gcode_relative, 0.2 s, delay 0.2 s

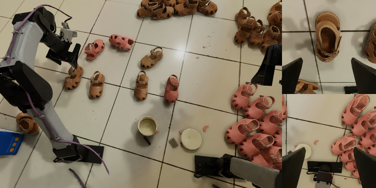R 274 -345 304, 47 3 -88, 2 -100 -2, 86. L 404 426 112, 11 -2 -99, -19 -98 0, 87. Camera 57 0 707, 34 8 -94, 9 -99 -5

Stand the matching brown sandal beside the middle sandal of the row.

T1 G91 G1 X0.0 Y0.0 Z0.0 A0.0 B0.0 C0.0 S86.6
T2 G91 G1 X1.1 Y-0.1 Z-10.2 A0.0 B0.0 C0.0 S87.0
